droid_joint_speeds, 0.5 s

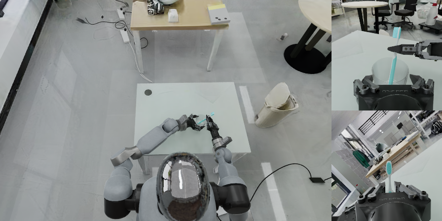R joints -82 70 30 96 54 -2 -10, 549 -275 106, 98 17 -9, 8 -80 -60, 21. L joints 32 -78 28 -73 -27 26 17, 536 -237 57, 35 -79 -50, -91 -41 1, 87. Camera -82 50 1322, 49 -2 -87, -3 -100 1

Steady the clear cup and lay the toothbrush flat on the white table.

[0.00, 0.00, 0.01, 0.02, 0.00, -0.01, 0.01, 1.00, -0.02, 0.01, 0.03, 0.00, -0.04, -0.02, -0.03, 0.34]
